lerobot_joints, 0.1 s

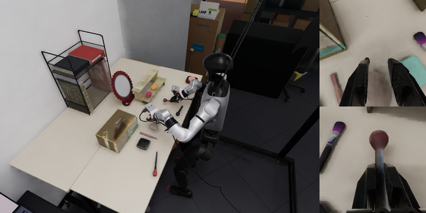R joints -16 -20 12 -38 71 72 -54, 277 -80 43, 72 21 -66, 25 -97 -3, 11. L joints -39 57 -22 -12 -74 61 13, 344 148 66, 62 -32 -72, -45 -89 1, 26. Camera -14 859 974, 26 -65 -71, -93 -37 0
{"right_j1.pos": -16.0, "right_j2.pos": -19.9, "right_j3.pos": 12.0, "right_j4.pos": -37.7, "right_j5.pos": 71.0, "right_j6.pos": 71.8, "right_j7.pos": -54.0, "right_grip.pos": 14, "left_j1.pos": -39.0, "left_j2.pos": 57.0, "left_j3.pos": -22.0, "left_j4.pos": -11.8, "left_j5.pos": -74.2, "left_j6.pos": 61.1, "left_j7.pos": 12.6, "left_grip.pos": 31}

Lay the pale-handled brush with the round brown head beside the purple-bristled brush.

{"right_j1.pos": -20.6, "right_j2.pos": -4.4, "right_j3.pos": 20.1, "right_j4.pos": -28.8, "right_j5.pos": 63.3, "right_j6.pos": 67.5, "right_j7.pos": -69.8, "right_grip.pos": 0, "left_j1.pos": -39.0, "left_j2.pos": 57.0, "left_j3.pos": -22.0, "left_j4.pos": -11.8, "left_j5.pos": -74.2, "left_j6.pos": 61.1, "left_j7.pos": 12.6, "left_grip.pos": 32}
